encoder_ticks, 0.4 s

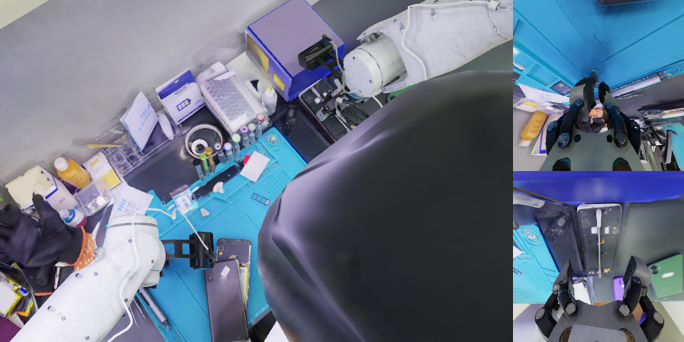R joints -130 48 97 -111 54 22 17, 377 -342 60, 20 -1 -98, -5 -100 0, 96. L joints 5 -48 16 -107 46 -49 -60, 346 179 31, 5 7 -100, -84 55 0, 4. Camera 159 64 906, 24 -19 -95, -63 -78 0
565,2597,3148,785,2662,2297,2238,96,2104,1499,2232,830,2571,1492,1367,4

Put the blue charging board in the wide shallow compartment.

565,2597,3148,785,2662,2297,2238,96,2099,1484,2233,844,2530,1522,1342,0
